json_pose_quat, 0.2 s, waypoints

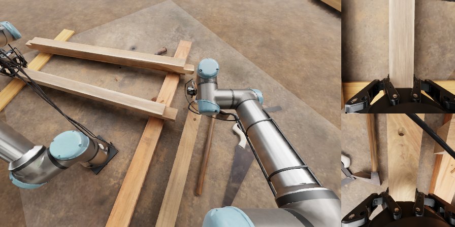R 582 161 102, 24 6 -97, -36 93 -3, 71. L 50 1146 83, 0 -2 -100, -93 -36 1, 64. Camera 153 30 761, 34 27 -90, 62 -79 0
{"right": {"position": [0.582, 0.161, 0.102], "rotation": [0.123, -0.183, 0.975, 0.009], "gripper": 0.071}, "left": {"position": [0.050, 1.146, 0.083], "rotation": [0.007, 0.824, -0.566, 0.003], "gripper": 0.064}}

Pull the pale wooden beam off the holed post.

{"right": {"position": [0.582, 0.161, 0.092], "rotation": [0.118, -0.179, 0.977, 0.011], "gripper": 0.031}, "left": {"position": [0.052, 1.162, 0.083], "rotation": [0.002, 0.822, -0.569, 0.002], "gripper": 0.023}}
